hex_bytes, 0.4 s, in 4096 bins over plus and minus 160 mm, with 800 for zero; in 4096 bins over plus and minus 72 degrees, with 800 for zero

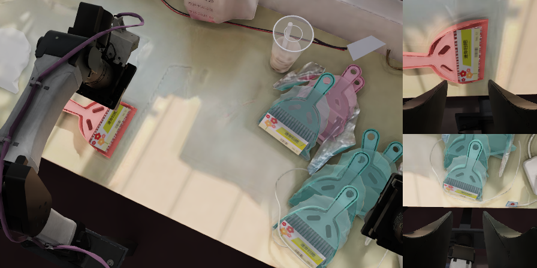R 285 653 42, 16 89 43, 91 4 -42, 37. L -208 832 311, 9 98 17, 89 -1 -45, 50. Camera 952, 0 96 27, 100 0 0

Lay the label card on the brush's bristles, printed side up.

done
